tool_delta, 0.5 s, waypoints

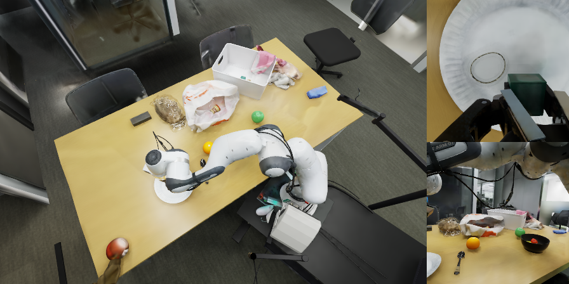R -238 1129 332, 0 100 0, 41 0 -91, 37. Camera 1194, 0 89 45, 100 0 0

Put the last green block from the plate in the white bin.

R674394454509496486463
